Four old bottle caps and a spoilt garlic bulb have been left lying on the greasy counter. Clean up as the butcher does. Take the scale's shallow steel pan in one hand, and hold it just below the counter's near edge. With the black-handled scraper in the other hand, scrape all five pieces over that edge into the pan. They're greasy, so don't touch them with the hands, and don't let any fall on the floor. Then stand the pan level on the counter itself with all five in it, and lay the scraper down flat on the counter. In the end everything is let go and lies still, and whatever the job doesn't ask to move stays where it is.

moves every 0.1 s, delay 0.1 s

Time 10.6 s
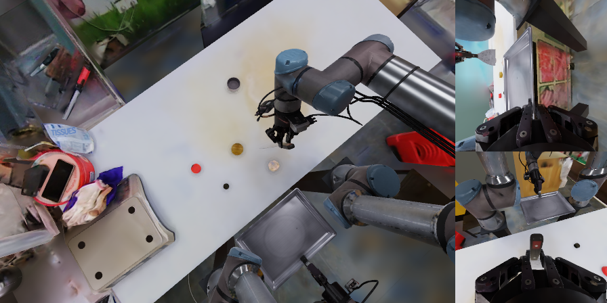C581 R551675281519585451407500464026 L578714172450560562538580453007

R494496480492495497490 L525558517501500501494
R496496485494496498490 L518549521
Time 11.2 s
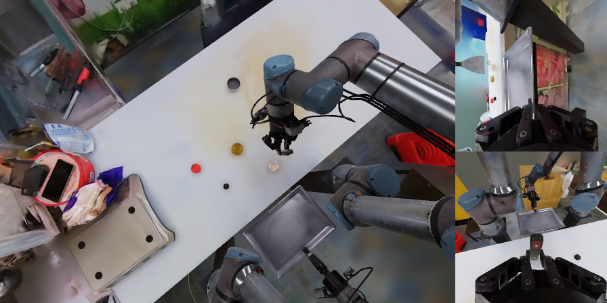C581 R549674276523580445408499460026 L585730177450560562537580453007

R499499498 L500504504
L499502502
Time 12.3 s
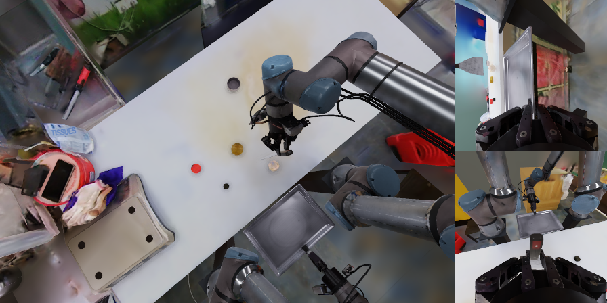C581 R549675276524580444409499459026 L585731178449559562537581454007

R500546501 L497499502
R506543488 L497499503
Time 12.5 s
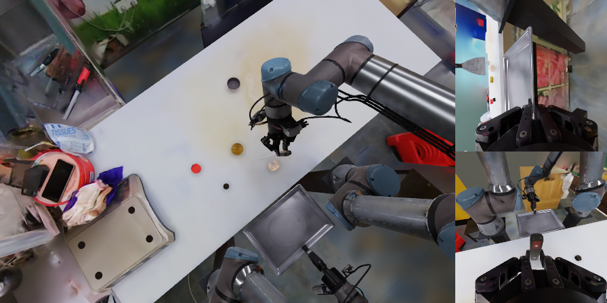C581 R549679276524580444409499459026 L584731178449559563537581454007

R511537474 L498500503
R520526455 L498500502
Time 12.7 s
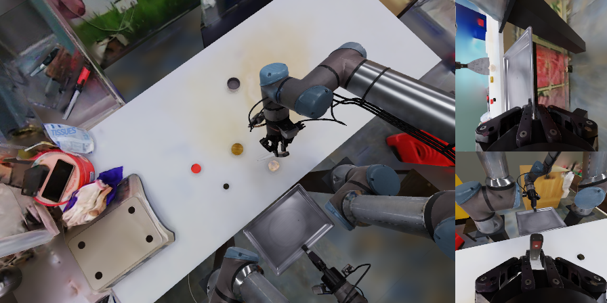C581 R550685275524580444409499459026 L584731179449559563537581454007

R526516440 L498500502
R530508430 L498500502
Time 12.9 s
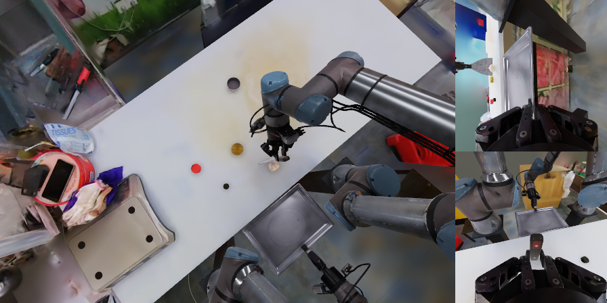C581 R552687269524580444409499459026 L584731179449559563537581454007

R533504425 L498500502
R535502422 L499500502
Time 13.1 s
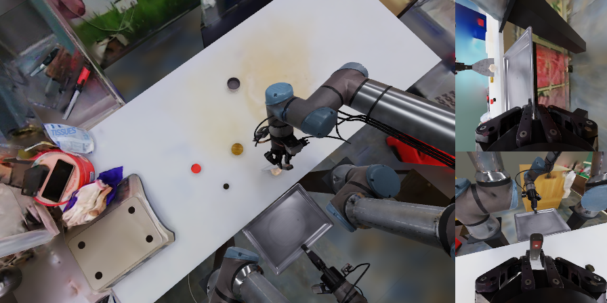C581 R556688260524580444409499459026 L584731179449559563537581454007

R535502421
R536501420
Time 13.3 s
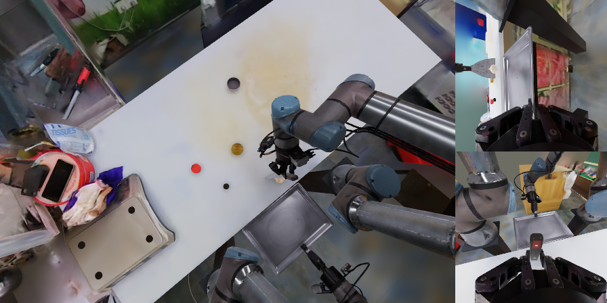C581 R560688251524580444409499459026 L583731179449559563537581454007

R536501420
R533493426
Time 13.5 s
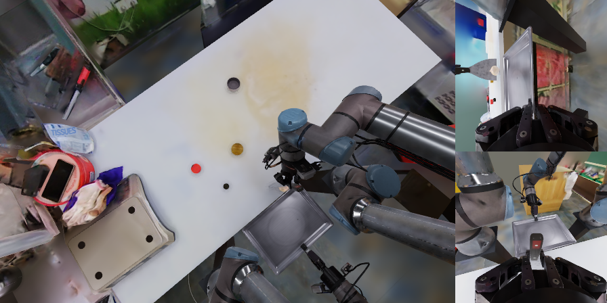C581 R564688241524580445409499459026 L583731179449559563537581454007

R530484433
R519462456
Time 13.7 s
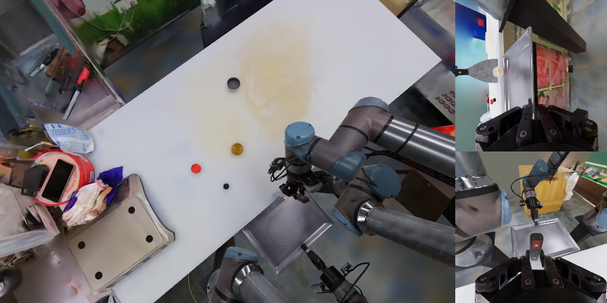C581 R568687232524580445409499459026 L583731179449559562537581454007

R509442478
R491443516501501501490
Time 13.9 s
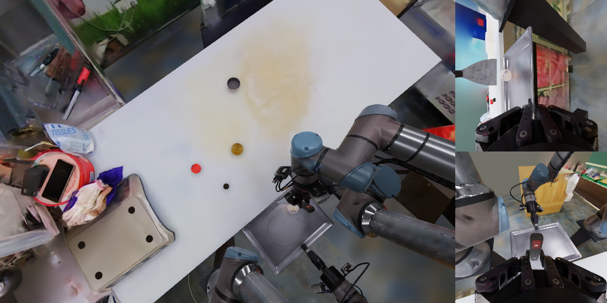C581 R570683227524580444409499459026 L583731179449559562537580454007

R475450548503502501490
R462467577504503502490
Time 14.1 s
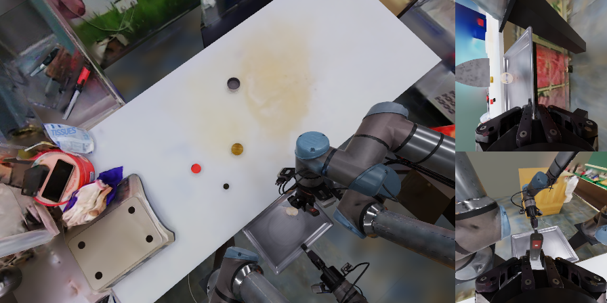C581 R568675229523580445408499460026 L583731179449559562537580454007

R453482597505504502490
R447493609506504502490
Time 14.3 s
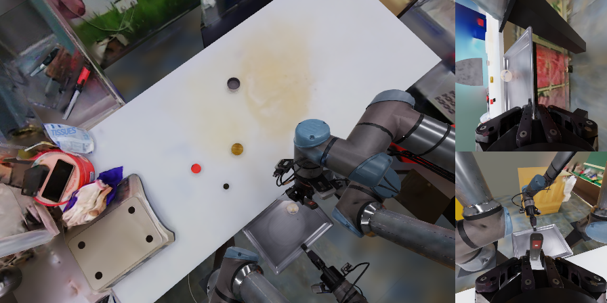C581 R563671239522581446408499461026 L583731179449559562537580454007

R444500616506505502490
R443503619506505502490
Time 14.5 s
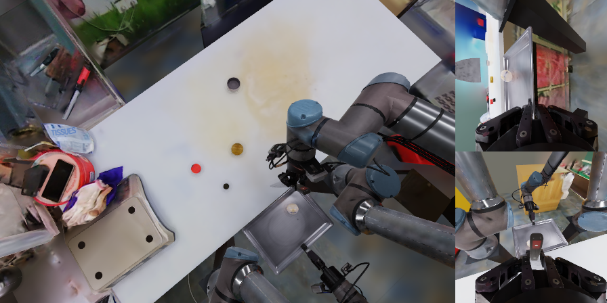C581 R557671252520583447407499463026 L583731179449559562537580454007

R442505621507505502490
R442506621507505502490
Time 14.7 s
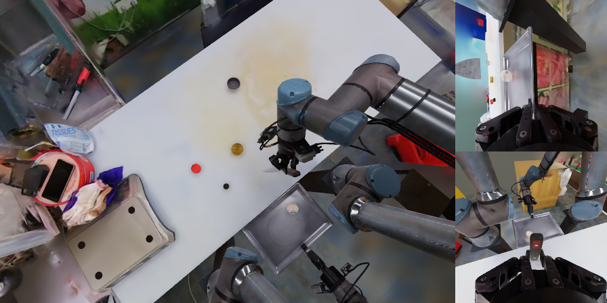C581 R549671266518584449406499465026 L583731179449559562537580454007

R442506622507505502490
R442507621507505502490
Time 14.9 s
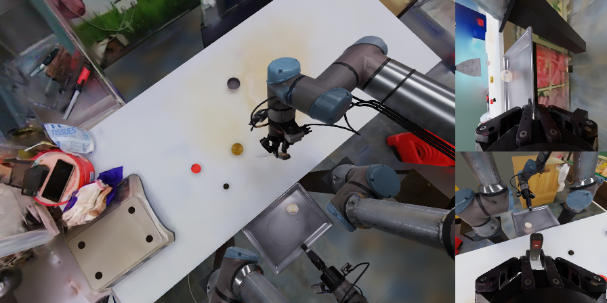C581 R542672281517586451406499467026 L583731179449559562537581454007

R441507621506505502490
R441507621506505502490
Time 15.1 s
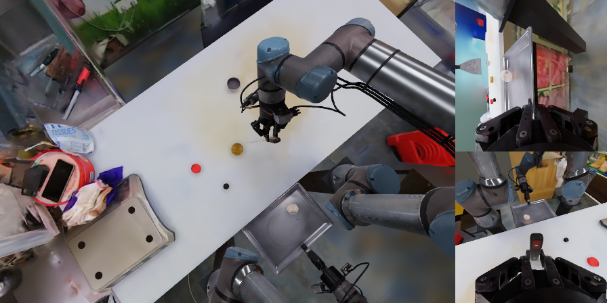C581 R535672295515587453405499468026 L583731179449559562537581454007

R441507621506505502490
R441507621507505502490
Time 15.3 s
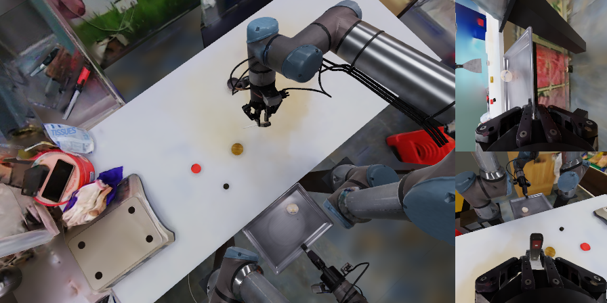C581 R528673310513588455404499470026 L583731179449559562537581454007

R441507621507505502490
R441508620507506501490
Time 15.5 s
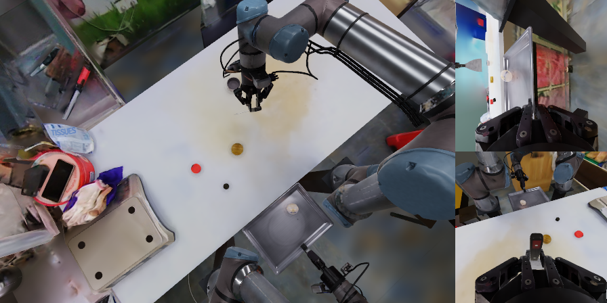C581 R520674324511590457404499472026 L583731179449559562537581454007

R441508620506506501490
R446508610506505501490
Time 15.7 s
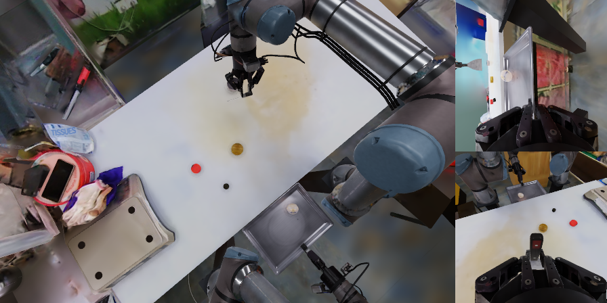C581 R513674339510591460403499475026 L583731179449559562537581454007

R451507601505505501490
R462506579504504501490
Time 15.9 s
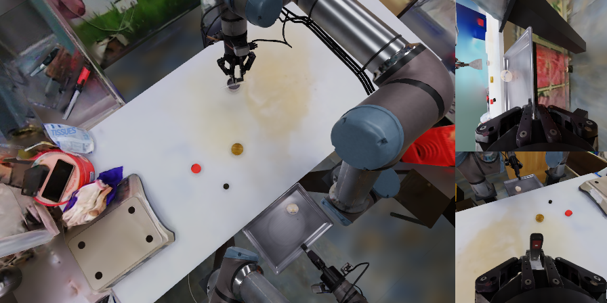C581 R506675352508592462403499477026 L583731179449559562537581454007

R471505560503503501490
R482504539
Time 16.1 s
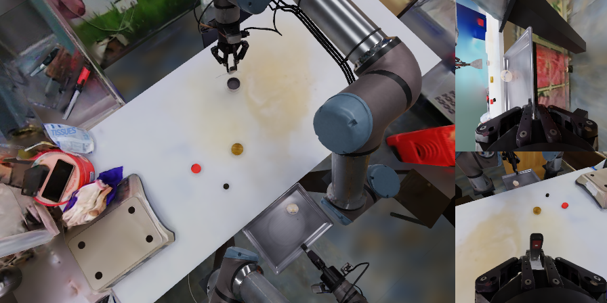C581 R502675362507593463402499478026 L583731179449559562537581454007

R490503523
R495502513
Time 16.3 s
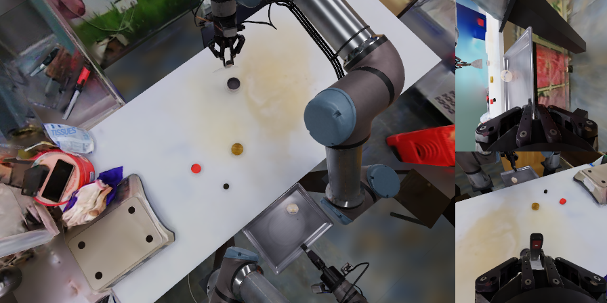C581 R499676366507593464402499479026 L583731179449559562537581454007

R498502506
R500501503
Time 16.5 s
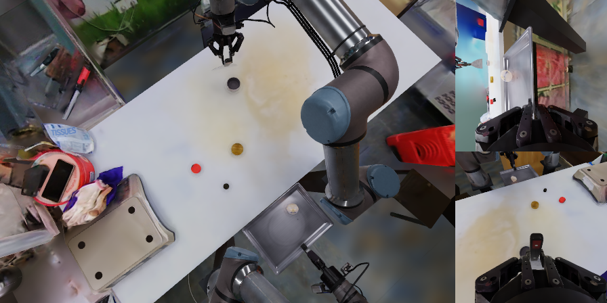C581 R499676367507593464402499479026 L583731179449559562537580454007

R501501502
hold
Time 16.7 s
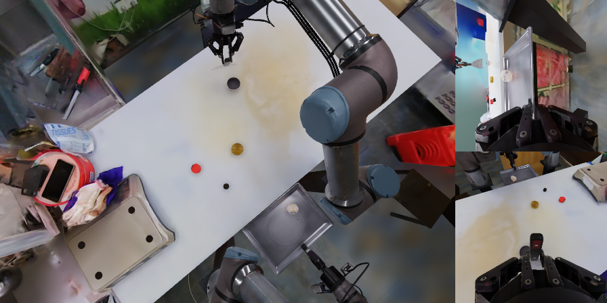C581 R499676367507593464402499479026 L583731179449559562537581454007

hold
hold
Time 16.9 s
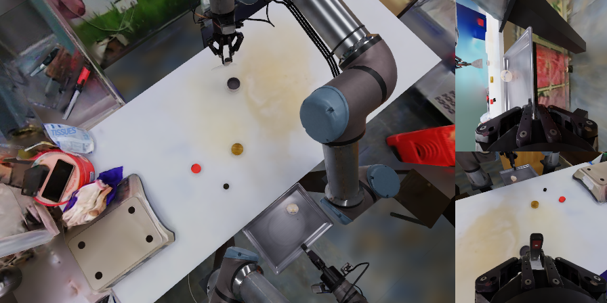C581 R499676367507593464402499479026 L583731179449559562537581454007

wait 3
R500510499
R501521499
R501533498498500500490
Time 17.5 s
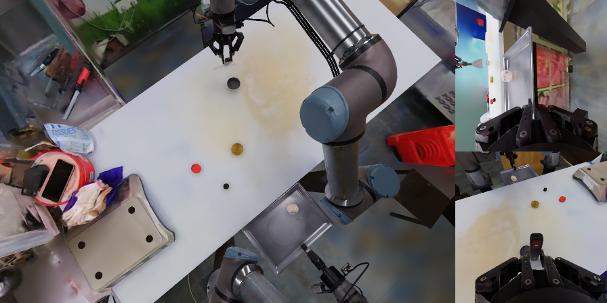C581 R499678367507593464402499479026 L583731179449559562537580454007

R502542498
R503536489493500499490
